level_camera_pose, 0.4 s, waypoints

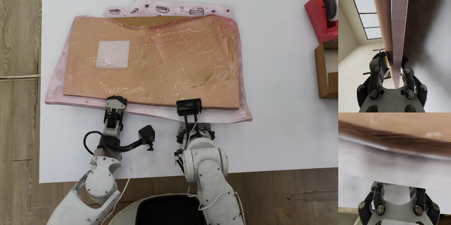R 72 1118 166, -6 86 50, 99 0 13, 67. L -148 1053 230, 13 23 96, -3 97 -23, 37. Camera 1131, 0 98 19, 100 0 0
R518780292494586550599500513067 L463763307513523596497597477037

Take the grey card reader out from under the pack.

R518779291494587549599500513053 L463763307513524596497597477023
